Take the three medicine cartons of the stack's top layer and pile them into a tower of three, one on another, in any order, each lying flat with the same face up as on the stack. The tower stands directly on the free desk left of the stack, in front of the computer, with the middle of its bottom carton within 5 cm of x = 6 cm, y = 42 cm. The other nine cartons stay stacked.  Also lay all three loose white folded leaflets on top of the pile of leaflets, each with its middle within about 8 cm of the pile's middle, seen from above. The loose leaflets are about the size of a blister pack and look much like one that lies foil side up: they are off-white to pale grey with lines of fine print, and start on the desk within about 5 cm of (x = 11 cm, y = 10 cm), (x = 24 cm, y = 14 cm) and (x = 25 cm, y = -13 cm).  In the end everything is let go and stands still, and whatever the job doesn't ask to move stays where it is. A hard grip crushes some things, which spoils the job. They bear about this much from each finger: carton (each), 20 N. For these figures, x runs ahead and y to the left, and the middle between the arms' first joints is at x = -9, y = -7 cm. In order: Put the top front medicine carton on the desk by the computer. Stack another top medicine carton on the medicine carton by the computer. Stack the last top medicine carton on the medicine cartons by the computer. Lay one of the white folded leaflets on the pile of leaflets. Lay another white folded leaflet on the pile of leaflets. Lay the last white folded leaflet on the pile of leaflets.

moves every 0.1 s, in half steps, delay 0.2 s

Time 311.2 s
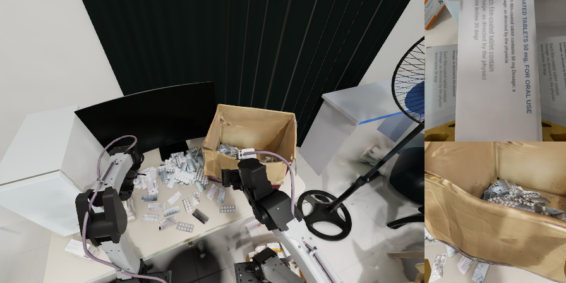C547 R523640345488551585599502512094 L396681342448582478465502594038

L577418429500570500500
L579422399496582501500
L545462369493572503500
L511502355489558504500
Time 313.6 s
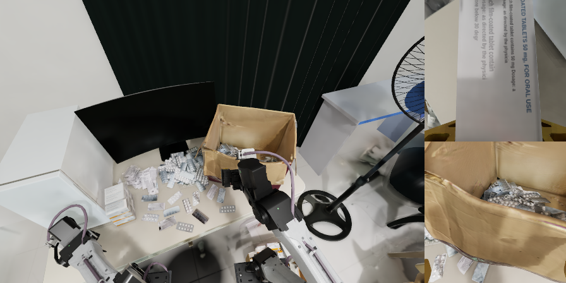C547 R523640345488551585599502512094 L373692293444582512523501597038

L508516502
L506512501
L504508501
L504508501
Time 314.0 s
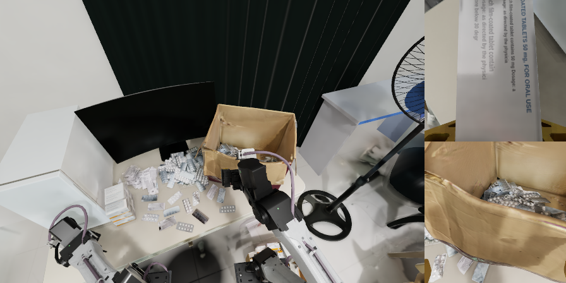C547 R523640345488551585599502512094 L373694293445583512523501597038

L504506499
L504506499
L504506499
L502504500
hold
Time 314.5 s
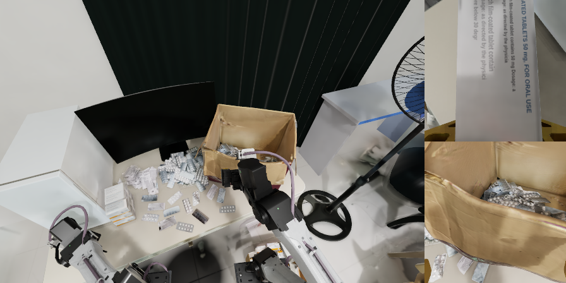C547 R523640345488551585599502512094 L373694293445583512523501597038

hold
L502500500500500500517
L502500500500500500517
L515492497500500500509
L528482492
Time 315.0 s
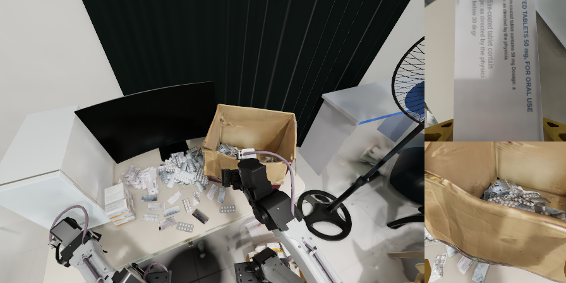C547 R523640345488551585599502512094 L374695293447584512524501597054

L549476499500522500500
L566476506501540496500
L576484519498564491500
L581490532496582489500
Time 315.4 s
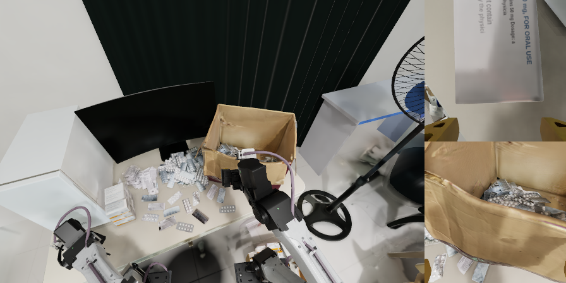C547 R523640345488551585599502512094 L384694291453587515533502594055

L583494541494594489500
L586492547494600490500
L587492554495600495500
L586488558496600499500
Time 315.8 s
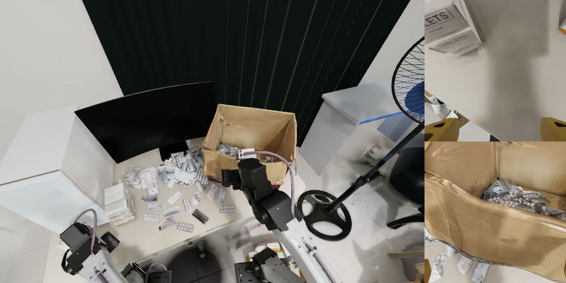C547 R523640345488551585599502512094 L399697295474593526571500570055

L588494566498598502500
L589502571498594502500
L583510571498590502500
L573516567500588502500
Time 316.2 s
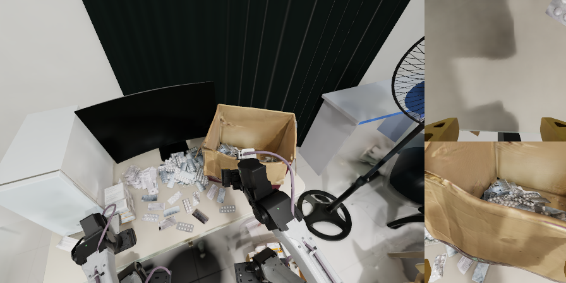C547 R523640345488551585599502512094 L415699305493595531598500522055

L564518555500588502500
L558518543498590502500
L550516535500594502500
L545510536502598502500
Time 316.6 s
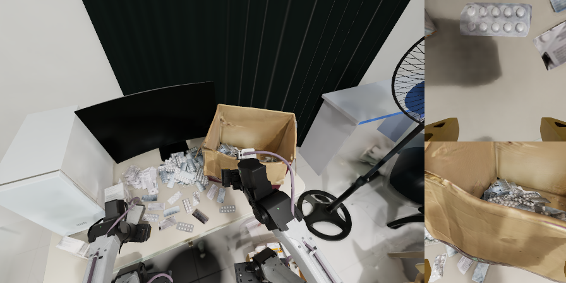C547 R523640345488551585599502512094 L424703312506596528598499483055

L539504537505598503500
L534494542509596504500
L529488545514588503500
L526488542516580503500
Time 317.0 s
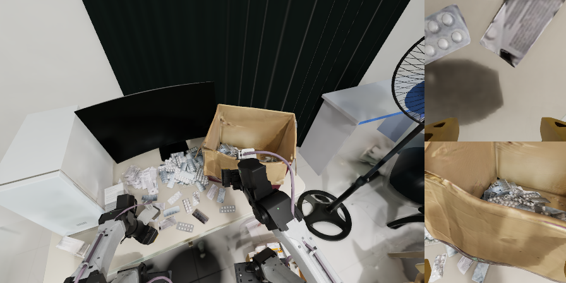C547 R523640345488551585599502512094 L431709313518597513577494436055

L526494540516566501500
L526498540514556501500
L524500540512536501500
L522498540513522499500
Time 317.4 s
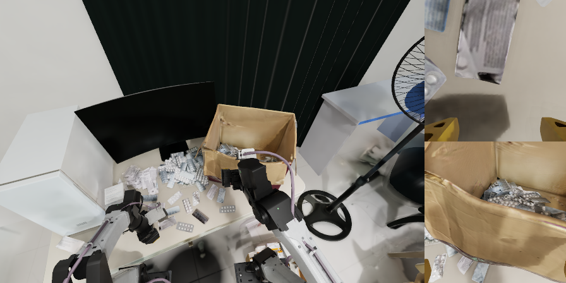C547 R523640345488551585599502512094 L434712315521597507553495415055

L515490534513512499500
L511486527511506498500
L507484524509504498500
L507484524509504498500
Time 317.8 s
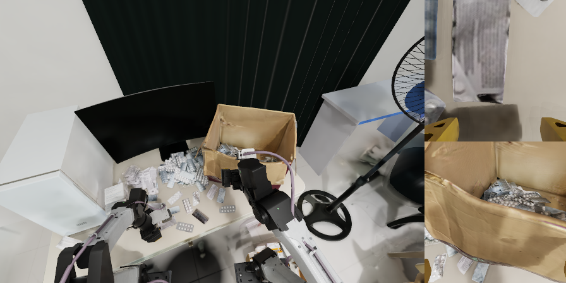C547 R523640345488551585599502512094 L436713317521597507548496412055

L507484524509504498500
L505484524509504498500
L505486524509502498500
L502490517506502499500
L502494509
L501498504
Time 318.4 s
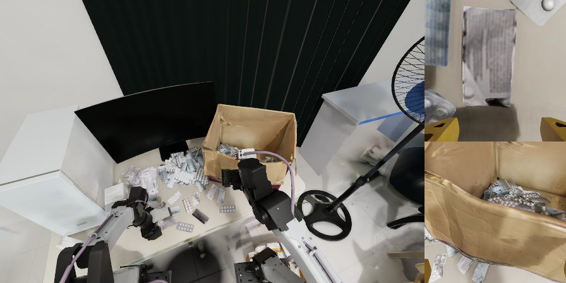C547 R523640345488551585599502512094 L437712320522597511547499412055

hold
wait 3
L507504506500502500493
L514510511500506500493
L522518519500510500500
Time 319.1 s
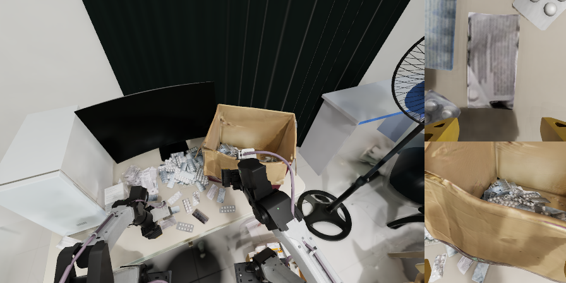C547 R523640345488551585599502512094 L437712321522597511545500411050

L528524522500510500500
L522524513498506500500
L512522501
L505518497
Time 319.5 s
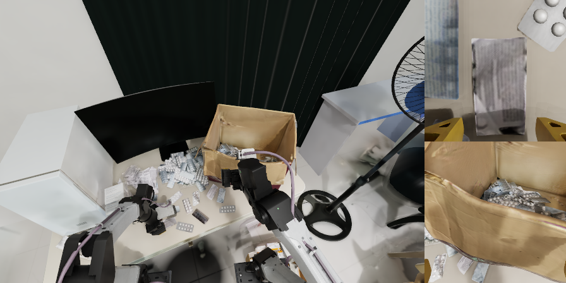C547 R523640345488551585599502512094 L441716324523597510538501408049

L502518492496496501500
L501520486494494501500
L500522484494494501500
L496520481492494500500
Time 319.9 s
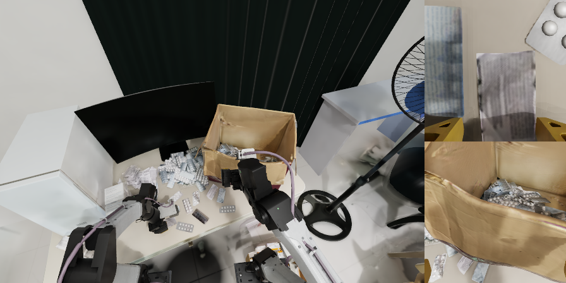C547 R523640345488551585599502512094 L442717327523596512538503408049

L495520474492494500500
L495518474492494500500
L495518474492494500500
L495516474492494500500
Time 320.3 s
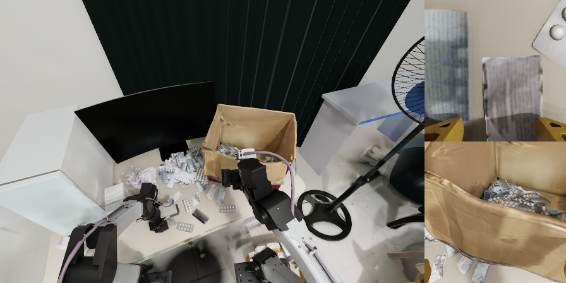C547 R523640345488551585599502512094 L442717327523596513538503408049

L496516472490494500500
L496512479492496500500
L497506487
L498504491
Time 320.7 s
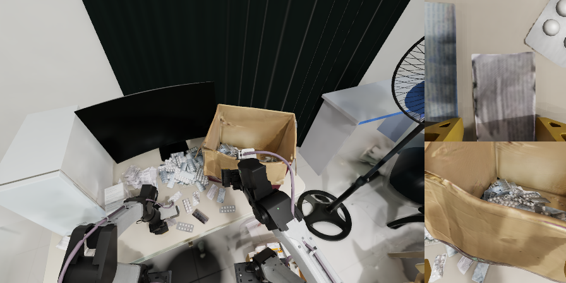C547 R523640345488551585599502512094 L442718325523597511539501408049

L499502494
hold
hold
L498504500500500502484
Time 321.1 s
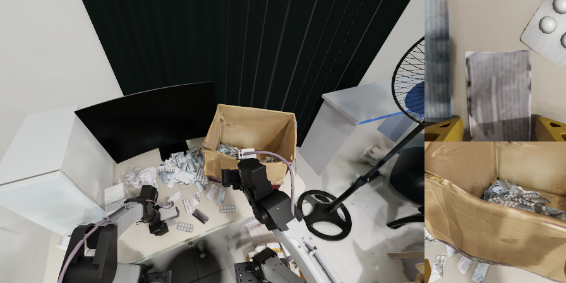C547 R523640345488551585599502512094 L442719324523597510540500408049

L498508500500500500484
L498506498500500500492
L499506496498500502493
L501506496498500502493
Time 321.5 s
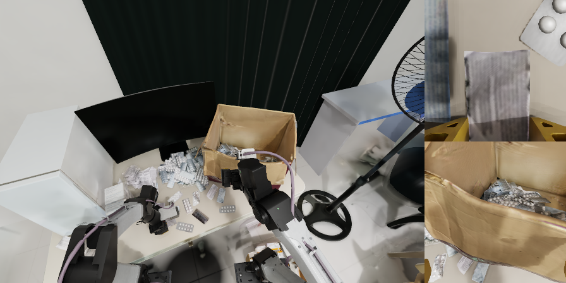C547 R523640345488551585599502512094 L442719323523597508540498408040

L499506496
L498506498
L498506498
L498506498
L498506498
L498484498
L498462498
L489430524502492502490
L477402567510486502490
L459402630520474504490
L442422663519462506504
L434450664509456504500
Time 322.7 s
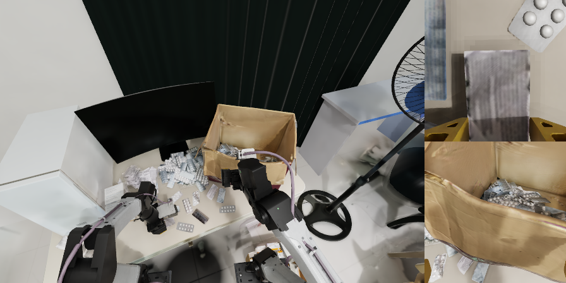C547 R523640345488551585599502512094 L439708332522597509548497412040

L429458658508454502490
L429458655512454501490
L428460652515454497490
L424468633513450499504
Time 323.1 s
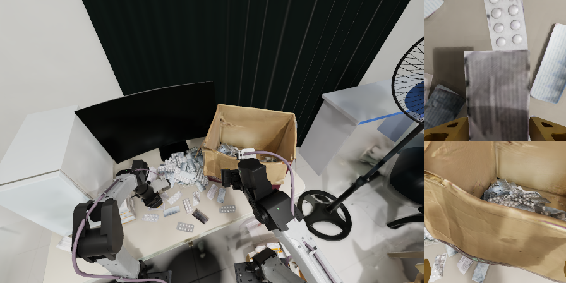C547 R523640345488551585599502512094 L428704356519597515567498426040

L417474619511448498500
L415478598508446500490
L410480585508444502490
L413482571505446503504
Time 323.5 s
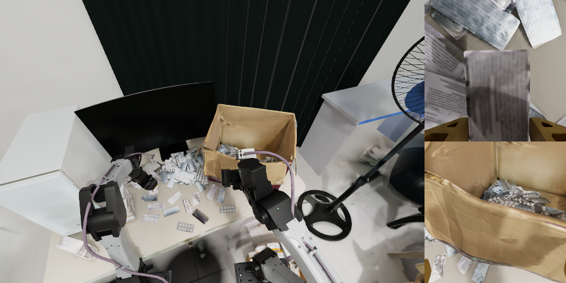C547 R523640345488551585599502512094 L418704371517596521583498444040

L417484562505448505500
L434500549505460505490
L449512538505468505490
L465516531505480505504
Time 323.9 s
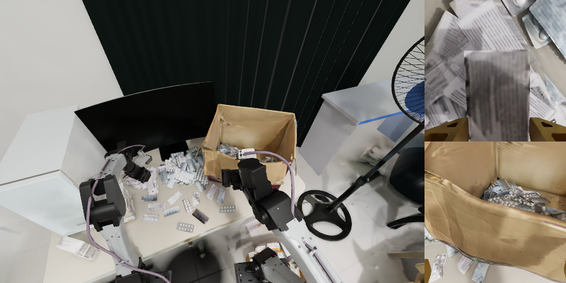C547 R523640345488551585599502512094 L406707380510597523595498468040

L474510525507488506500
L479504522507494506490
L482502517507496506490
L486504509503498505504
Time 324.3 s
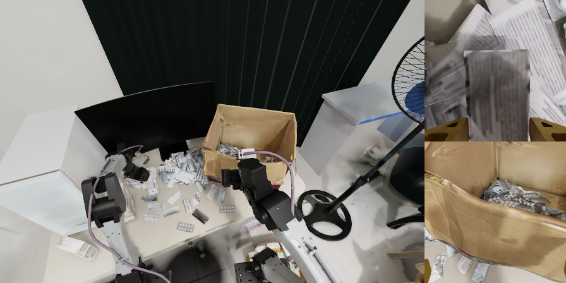C547 R523640345488551585599502512094 L404710382508596525596499474040

L487506505
L487504503501498504490
L487502503
L487500503501498504504
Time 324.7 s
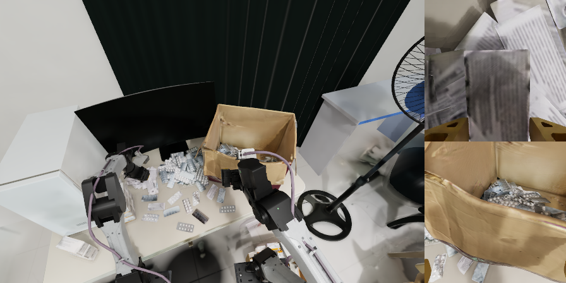C547 R523640345488551585599502512094 L403711383508596526597499474040

L487498505
L487498505502498502490
L489498506
L492496507502500502504
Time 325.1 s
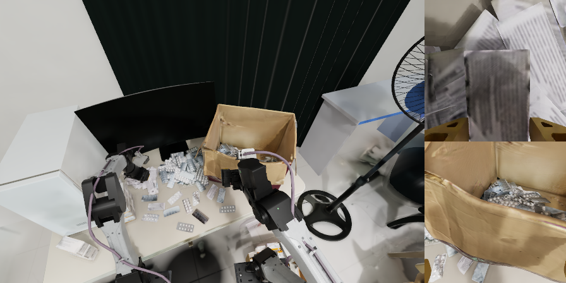C547 R523640345488551585599502512094 L403711382507596525597500475040

L496494507
L498492508504502501490
L498492508
L499492506504502501504
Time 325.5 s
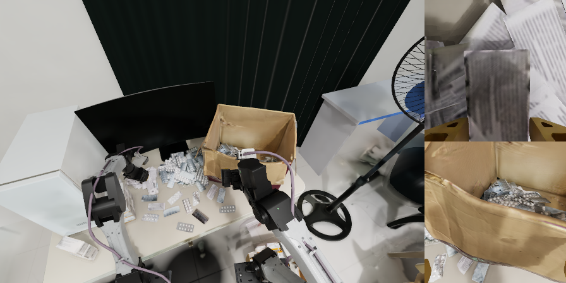C547 R523640345488551585599502512094 L402712382506597525597500475040

L499492506
L501492504502500500490
L501494504
L501494504502500500504
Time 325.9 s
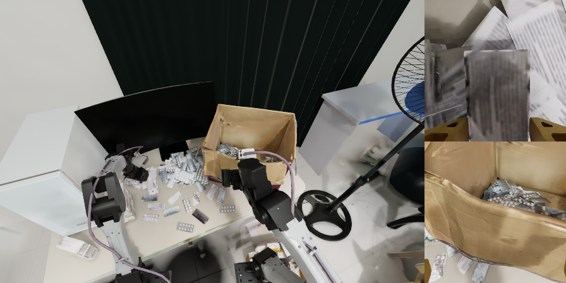C547 R523640345488551585599502512094 L402712383506596526597500475040

L500496502
L502496500500500500490
hold
L500496500500500500504
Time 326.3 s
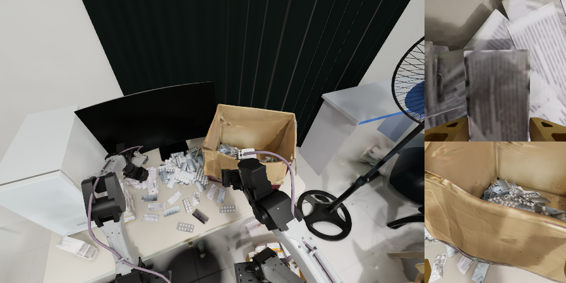C547 R523640345488551585599502512094 L402711383506596526597501475040

hold
L502498498500500500490
L502498498
L500498498500500500514
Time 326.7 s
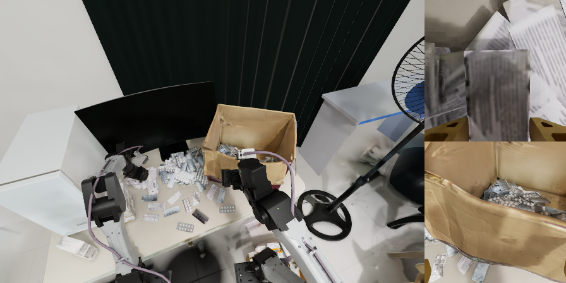C547 R523640345488551585599502512094 L402711383506596527597501475040

L502498498500500500513
L500484498500502500508
L501470496
L512444492504518501500
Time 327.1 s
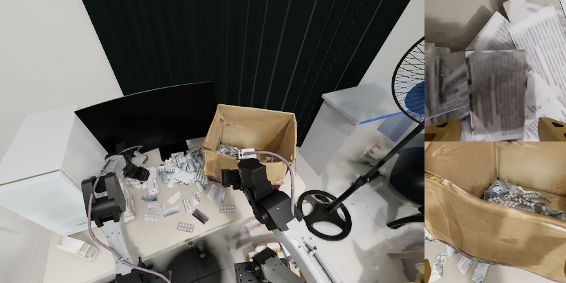C547 R523640345488551585599502512094 L402711382507597525597500475052

L523420487506534499500
L546416475508558500500
L563418473515578499500
L577444445507590504500
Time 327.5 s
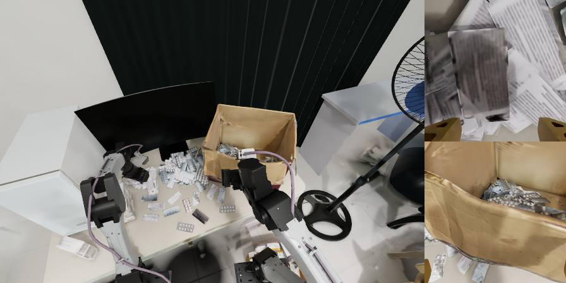C547 R523640345488551585599502512094 L405704377511597520592498461052

L596472418498596508500
L600504389489596514500
L589526374486594517500
L558536384487590520500
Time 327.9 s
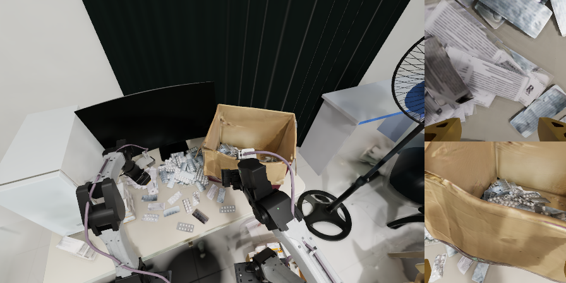C547 R523640345488551585599502512094 L419699365515598513566499425052

L534538399492586519500
L512538425497578516500
L505536440499572512500
L507536457500560508500
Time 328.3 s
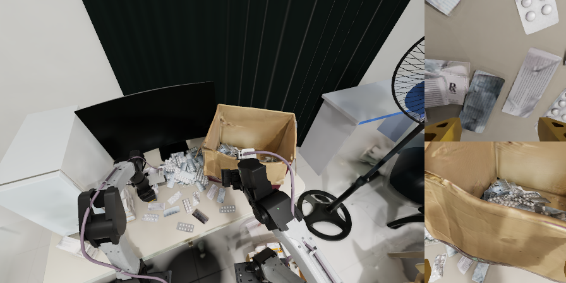C547 R523640345488551585599502512094 L425704351511599502535498406052

L516538465501550504500
L522532474500534502500
L523526478498520502500
L516516485500512502500
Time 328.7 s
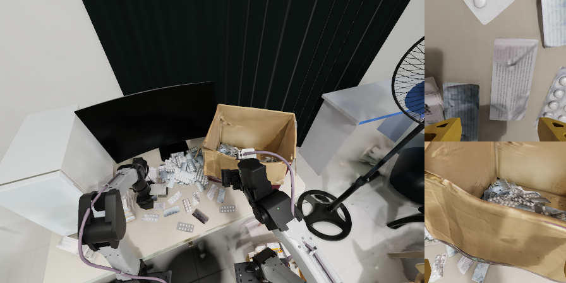C547 R523640345488551585599502512094 L426710347509600501511500401052

L512512484498508502500
L508510483498506502500
L508508483
L506508483
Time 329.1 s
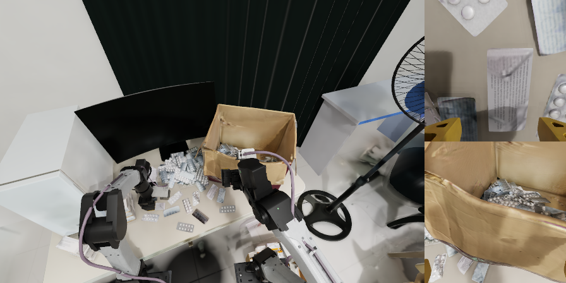C547 R523640345488551585599502512094 L427711347508600501509500400052

L508508483
L505504489
L503500495
hold
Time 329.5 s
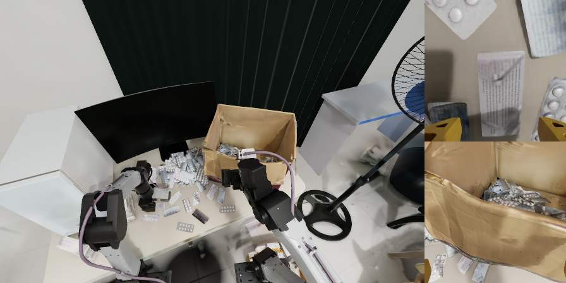C547 R523640345488551585599502512094 L428712345508600499507499400052

hold
hold
hold
hold
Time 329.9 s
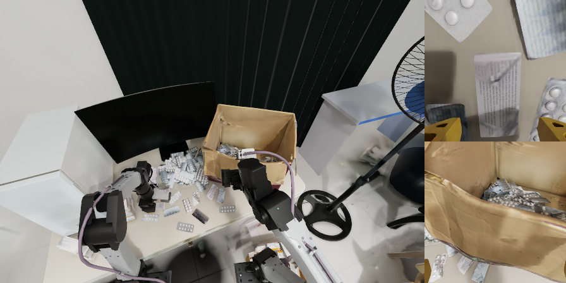C547 R523640345488551585599502512094 L428712345508600500506499400052

L506504501
L514510503
L524520501
L531528501
L526530495496494499500
L515530495494492499500
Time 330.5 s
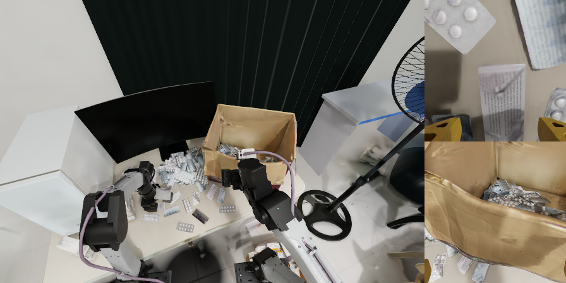C547 R523640345488551585599502512094 L431713346508600502503502400052

L506532491492492498500
L502532492492492498500
L502534490490494498500
L502534490490494498500
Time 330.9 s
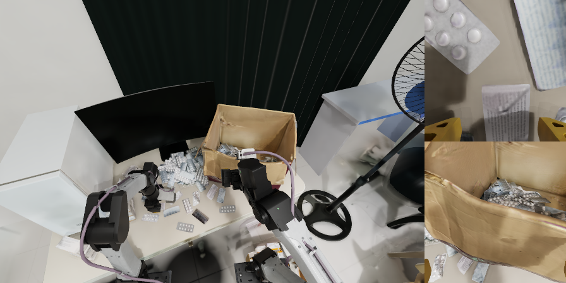C547 R523640345488551585599502512094 L433715347508600504503504400052

L502528492490494498500
L502524492490494498500
L502522492492494498500
L502520492492494498500
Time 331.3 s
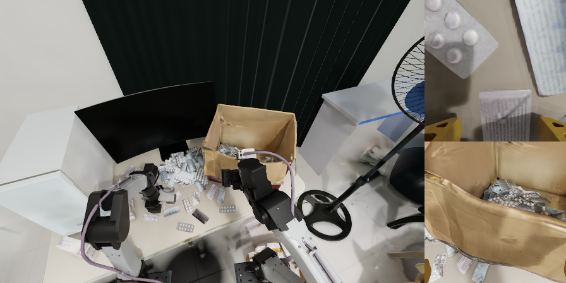C547 R523640345488551585599502512094 L433717347508600503504503400052

L502520492492494498500
L502518492492494498500
L501516494492496498500
L501508496
